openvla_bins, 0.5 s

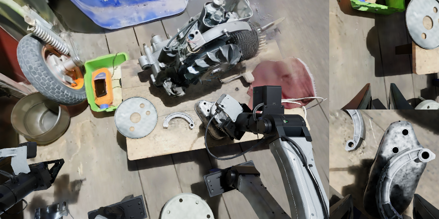R 212 38 635, -32 0 95, 64 -74 21, 62. L -334 166 553, 27 -25 93, 91 -24 -33, 20. Camera 750, 0 -27 -96

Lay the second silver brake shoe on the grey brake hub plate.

128 136 144 128 128 128 162 128 128 128 128 128 128 53
